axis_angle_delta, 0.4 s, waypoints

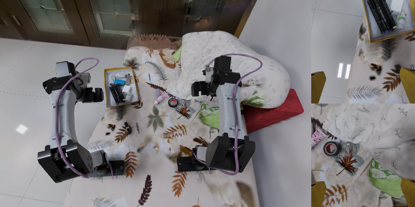R 282 -275 235, 47 -1 -88, -2 -100 0, 93. L 276 275 234, 45 -1 -90, 2 -100 2, 94. Camera -179 -8 868, 54 -3 -84, -5 -100 0

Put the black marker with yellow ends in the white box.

done
